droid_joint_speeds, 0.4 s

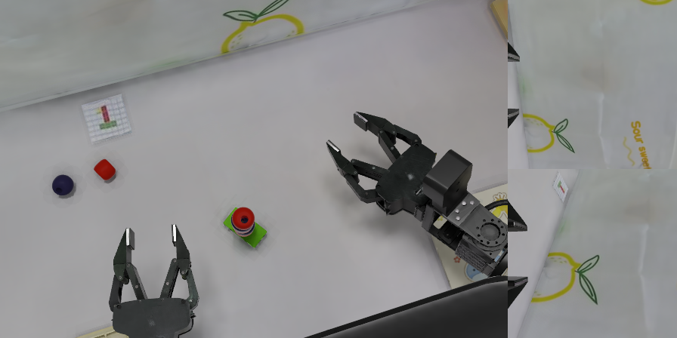R joints 25 -37 31 -95 -19 -21 -4, 339 -147 125, 84 48 -26, 50 -87 0, 46. L joints 41 28 -29 -107 2 -24 27, 273 123 184, 97 -20 -12, -21 -98 -2, 46. Camera 179 27 928, 18 -5 -98, -28 -96 0

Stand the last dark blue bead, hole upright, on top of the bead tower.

[0.00, 0.00, 0.00, 0.00, 0.00, 0.00, 0.00, 0.56, -0.05, 0.02, 0.05, 0.07, 0.06, 0.04, -0.15, 0.56]
